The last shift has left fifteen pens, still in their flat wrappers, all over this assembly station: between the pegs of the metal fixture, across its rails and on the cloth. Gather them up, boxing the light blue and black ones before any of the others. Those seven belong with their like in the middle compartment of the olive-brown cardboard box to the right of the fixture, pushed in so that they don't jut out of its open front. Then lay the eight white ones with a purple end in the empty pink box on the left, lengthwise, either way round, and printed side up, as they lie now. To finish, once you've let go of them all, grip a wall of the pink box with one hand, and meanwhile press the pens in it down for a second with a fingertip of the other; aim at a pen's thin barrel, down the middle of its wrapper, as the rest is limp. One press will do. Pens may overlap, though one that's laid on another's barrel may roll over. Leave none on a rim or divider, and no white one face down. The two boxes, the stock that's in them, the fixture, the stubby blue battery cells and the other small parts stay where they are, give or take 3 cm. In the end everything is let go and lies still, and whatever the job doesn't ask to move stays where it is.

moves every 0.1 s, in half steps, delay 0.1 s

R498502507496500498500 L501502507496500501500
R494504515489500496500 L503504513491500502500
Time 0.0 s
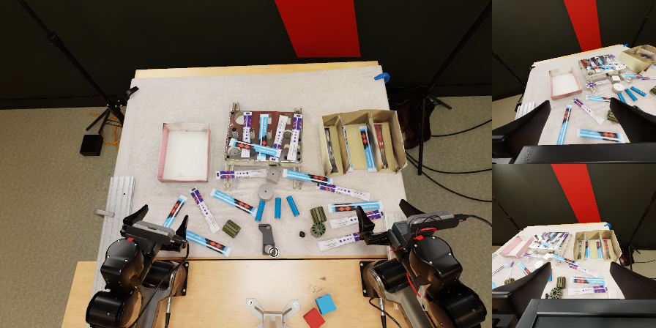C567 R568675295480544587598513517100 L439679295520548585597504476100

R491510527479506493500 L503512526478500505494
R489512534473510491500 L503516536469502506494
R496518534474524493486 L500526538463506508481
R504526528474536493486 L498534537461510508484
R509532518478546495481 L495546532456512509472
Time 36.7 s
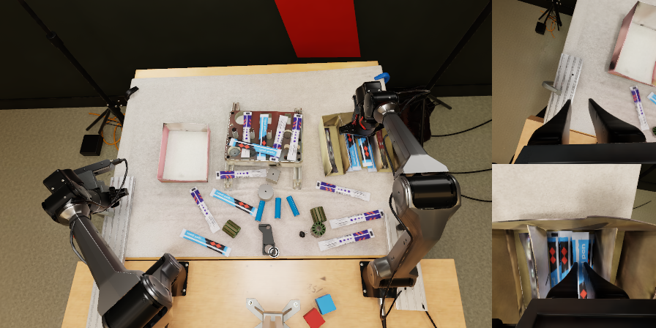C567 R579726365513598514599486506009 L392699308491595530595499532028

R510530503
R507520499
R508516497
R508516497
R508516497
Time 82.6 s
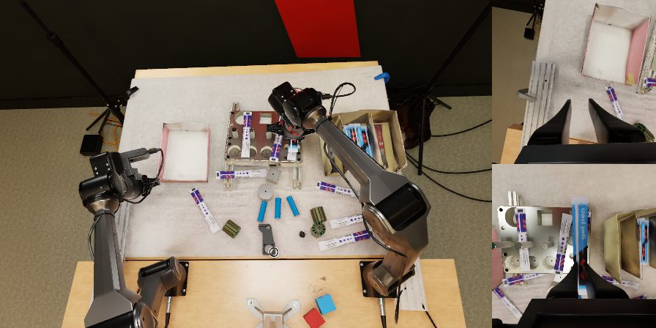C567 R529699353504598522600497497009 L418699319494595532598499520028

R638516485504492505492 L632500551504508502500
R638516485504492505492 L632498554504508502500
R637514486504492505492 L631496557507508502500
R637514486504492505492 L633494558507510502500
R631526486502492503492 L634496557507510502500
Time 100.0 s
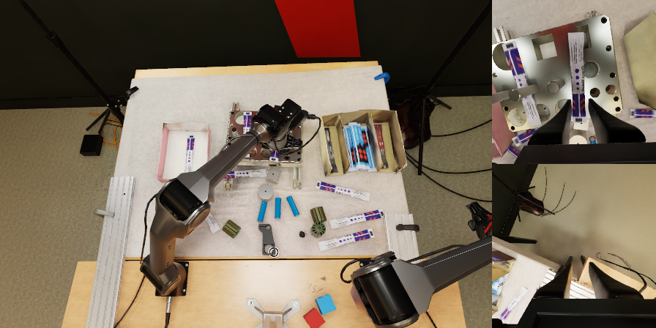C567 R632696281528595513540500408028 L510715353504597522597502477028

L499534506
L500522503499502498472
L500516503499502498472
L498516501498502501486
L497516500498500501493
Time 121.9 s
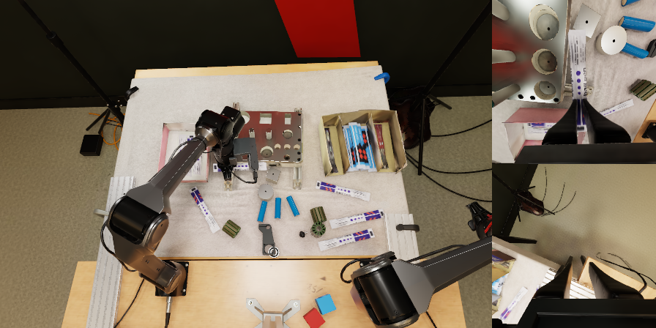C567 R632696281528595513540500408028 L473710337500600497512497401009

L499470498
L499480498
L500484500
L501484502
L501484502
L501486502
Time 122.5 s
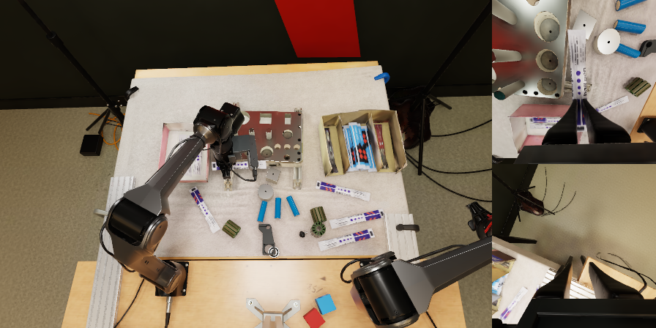C567 R632696281528595513540500408028 L473708337500600497512497401008

L500490500
L500494500
hold
hold
hold
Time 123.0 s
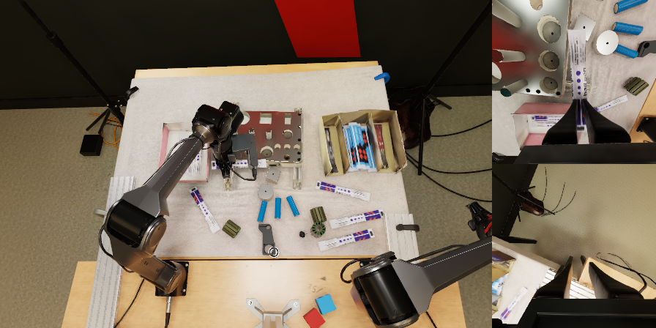C567 R632696281528595513540500408028 L473706337501600498512498401008

hold
L494492502502494499493
L487484503503488498493
L471470508506474498493
L455462510508462497493
L443460515509452495493
L437464517511450494493
L436470515510448497493
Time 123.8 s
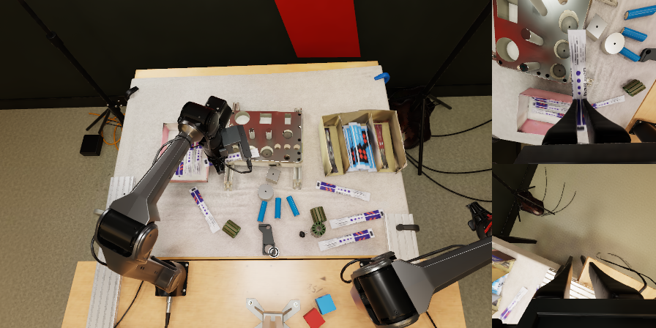C567 R632696281528595513540500408028 L466698339503600505533503406008

L434474514509448498493
L434484514510448500493
L434492514512448499493
L434510514512448499493
L435524518513446500493
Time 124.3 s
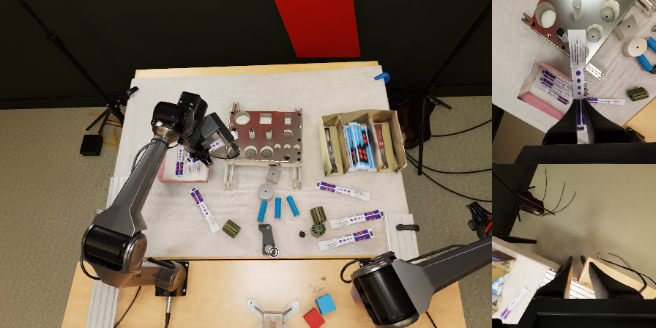C567 R632696281528595513540500408028 L452695341500599514566510425008

L436532520513446500493
L435536521514446502493
L435536521515448503493
L434534519515448503493
L434534519514448504493
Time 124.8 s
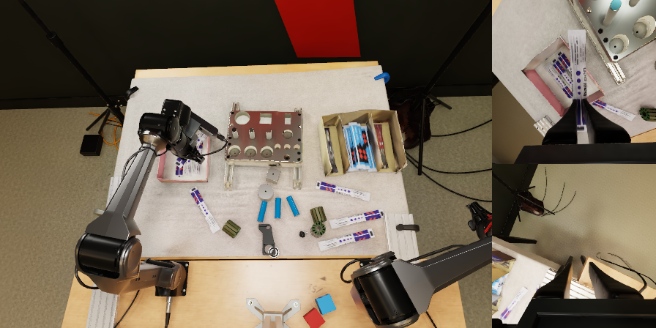C567 R632696281528595513540501408028 L441700344493598520585516450008

L432534520514446504493
L432538520513446507493
L431542519513446507493
L434560516511450507493
L437580514508454507493
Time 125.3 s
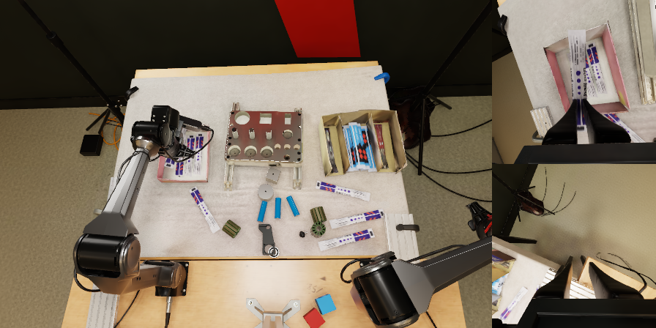C567 R632696281528595513540501408028 L427708347480595524596524486008

L447602511505466506493
L458616508504476505493
L468608505502486503493
L475594504503492500493
L482564504
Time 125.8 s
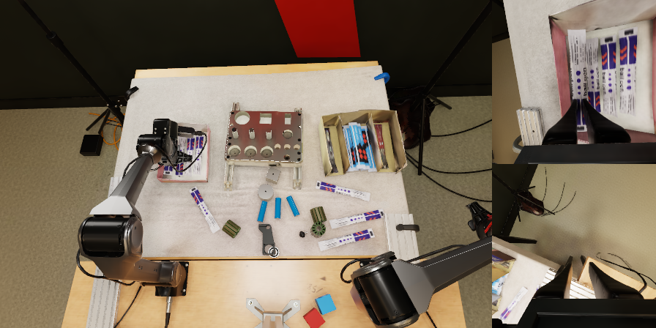C567 R632696281528595513540501408028 L421727347475594523596527498008

L487544503
L493526501
L494518499
L495514497
L495514497
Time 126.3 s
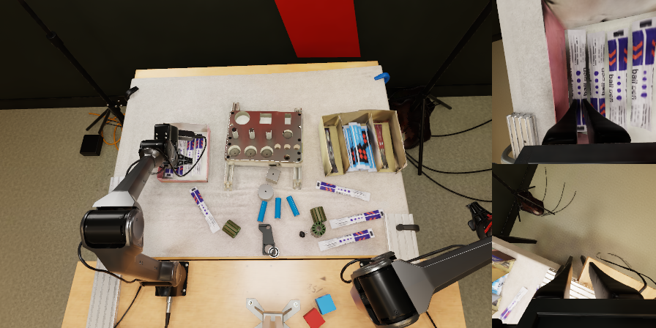C567 R632696281528595513540501408028 L420729348474594524596527499008

L495514497
L495514497
L496512495
L498508497
L499504498
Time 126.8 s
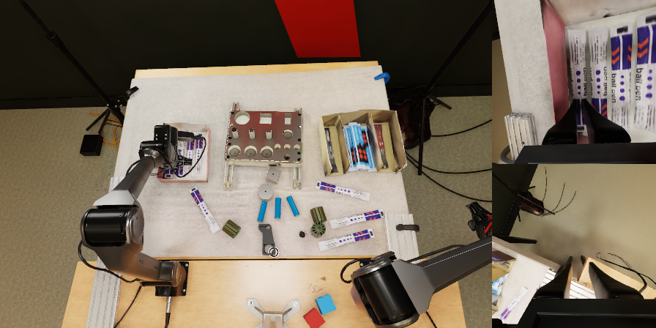C567 R632696281528595513540501408028 L419731347474594523596527499008

hold
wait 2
L500500500500500500514
L500500500500500500509
L500500500500500500506
hold
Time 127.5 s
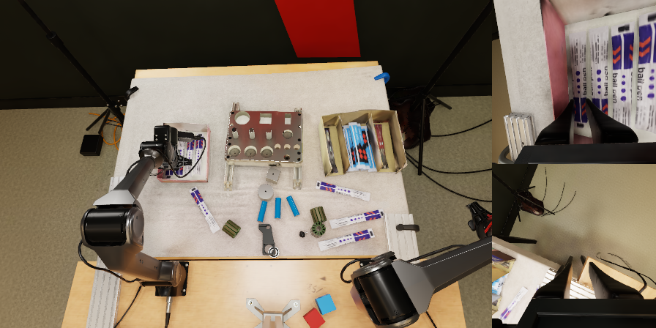C567 R632696281528595513540501408028 L419731348474594523596527499017

hold
hold
L503490500
L504478499
L512446499
L517412499
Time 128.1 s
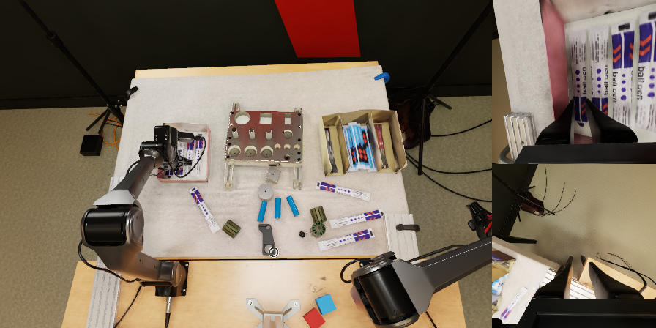C567 R632696281528595513540501408028 L419730347474594522596527499017

L543394497502504499500
L565394489503510498500
L596422473502522496500
L617444461501528494500
L632462454499534493505
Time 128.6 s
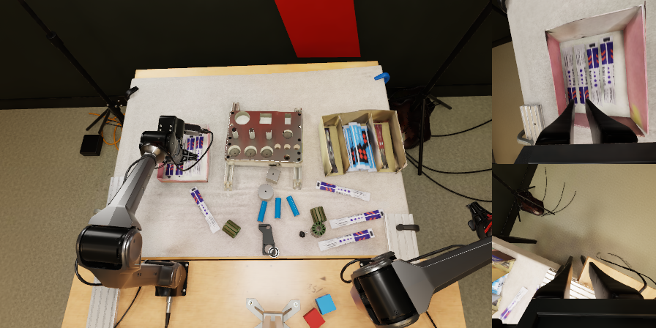C567 R632696281528595513540501408028 L436713344479594526596525487018

L638474449498534491505
L640484445498536491505
L642490444497536490500
L640494445495536491500
L640496445495536491500
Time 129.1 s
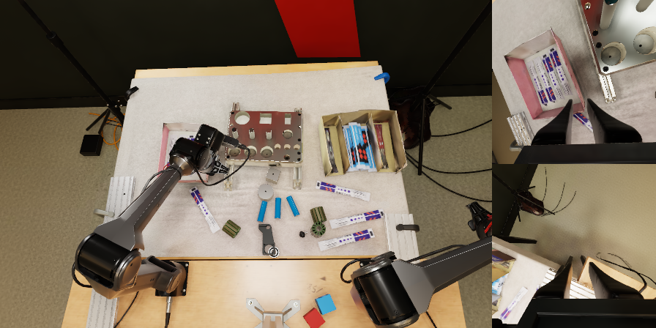C567 R632696281528595513540501408028 L464711335490595529590521461023

L643496449495536491505
L646498449495536491505
L646498449494536489500
L644498447493536491500
L643498449493536491500
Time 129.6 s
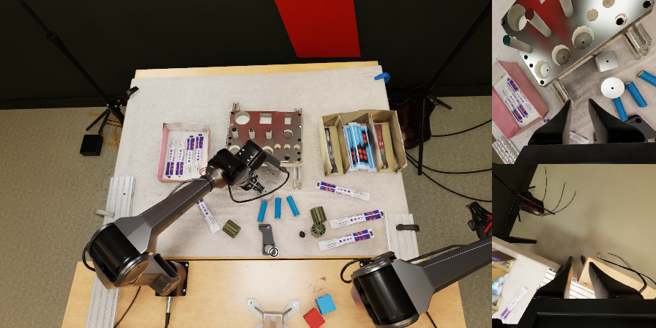C567 R632696281528595513540501408028 L489712326501596528579516440027

L644496447494536492500
L644498447492536493500
L643498446492536493500
L642498444492538493500
L641496443491538495500
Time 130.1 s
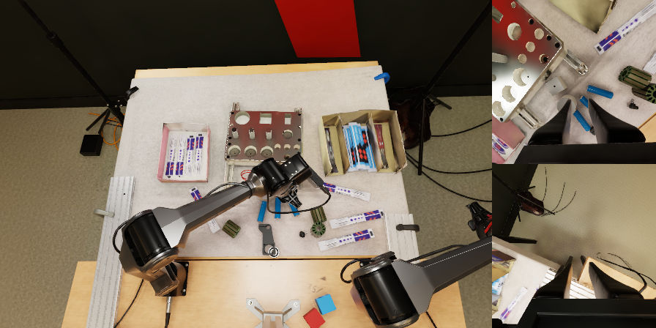C567 R632696281528595513540501408028 L522713316513597522560510420027

L641496443491540495500
L641496443492540496500
L638500442490540497500
L637502441490540497500
L626508444490538497500
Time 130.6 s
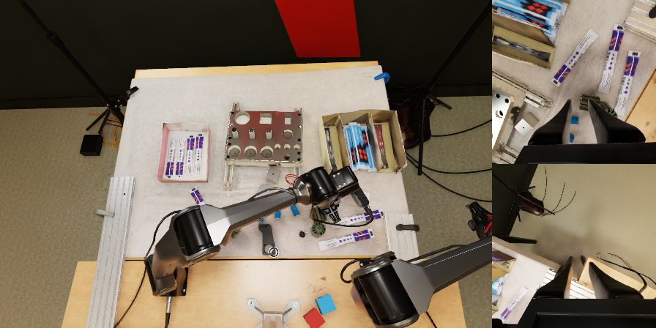C567 R632696281528595513540501408028 L551716307520597512537504407027

L616514447490536497500
L585514456492526499500
L558512464494520499500
L529504475496512501500
L513494484497506500500
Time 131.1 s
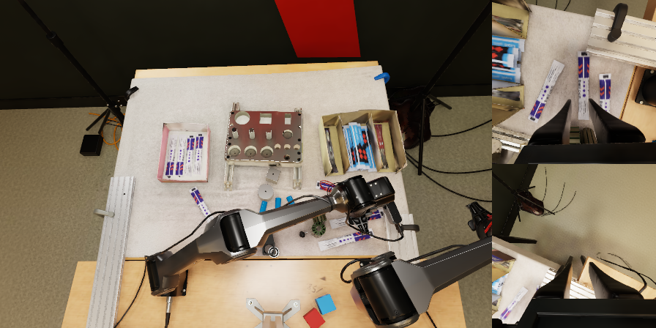C567 R632696281528595513540501408028 L565721302521598506523501403027

L504488489
L504486489
L504486489
L504486489
L503490490
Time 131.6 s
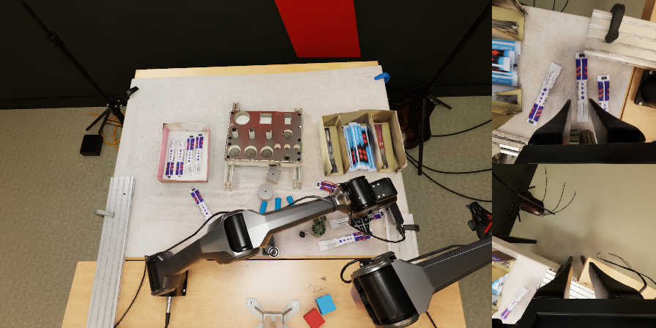C567 R632696281528595513540501408028 L565720301521598505523500403027

L501492492
L501494494
L502494499
L501494502
L501494502
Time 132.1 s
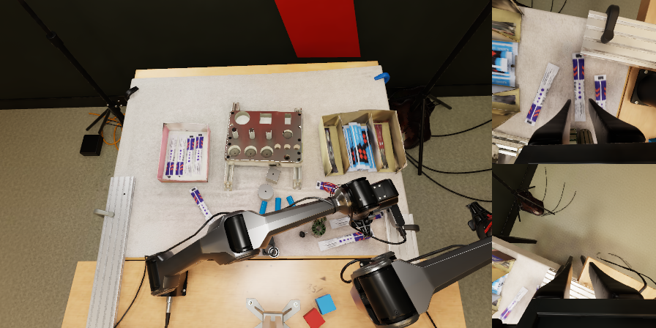C567 R632696281528595513540501408028 L566720300521598504522499402027

hold
hold
L503514500500500497500
L507528499
L513554500501500494500
L517574499502502493500
